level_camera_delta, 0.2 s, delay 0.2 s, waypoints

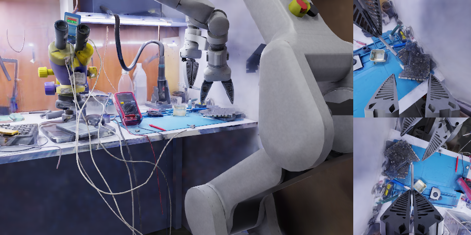R 58 152 1404, -7 100 -6, -72 -9 -68, 8. L 165 208 1272, 7 90 43, 100 -6 -4, 113. Camera 288, 0 21 98, 100 -1 0

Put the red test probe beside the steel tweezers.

R480519447491504505496 L407499431494467500499
